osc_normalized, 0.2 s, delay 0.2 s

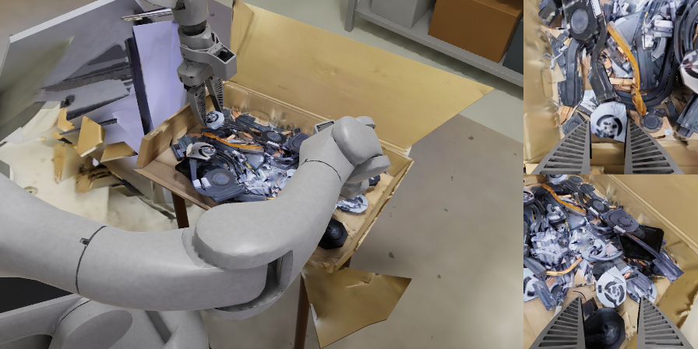R 595 -192 121, 18 35 -92, 95 -29 8, 80. L 555 193 47, 1 -13 -99, -95 -32 3, 49. Camera 89 -711 1124, 34 50 -79, 83 -56 0

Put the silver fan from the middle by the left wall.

[-0.006, -0.002, 0.004, -0.001, 0.000, -0.007, -0.28, 0.000, 0.002, 0.003, 0.000, 0.000, 0.000, 0.90]
